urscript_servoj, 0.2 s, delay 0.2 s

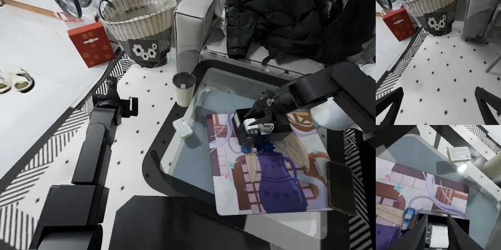R joints -36 41 40 -88 -16 78 21, 493 -173 139, -1 58 -81, 93 30 20, 26. L joints 6 -8 1 86 0 0 -36, 611 279 72, 83 11 -54, 3 -99 -15, 99. Torso joints 200. Base. Camera 216 23 581, 50 0 -87, 2 -100 2
servoj([-0.6327, 0.7211, 0.7025, -1.5344, -0.2754, 1.3648, 0.3648]) # right
rq_move(187) # right
servoj([0.1110, -0.1456, 0.0198, 1.4990, -0.0077, -0.0073, -0.6199]) # left
rq_move(2) # left
set_torso([0.200])
set_base([0.000, 0.000, 0.0000])

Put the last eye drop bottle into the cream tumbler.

servoj([-0.3821, 0.8598, 0.6075, -1.6383, -0.3395, 1.1004, 0.3394]) # right
rq_move(185) # right
set_base([0.000, 0.000, -0.0002])
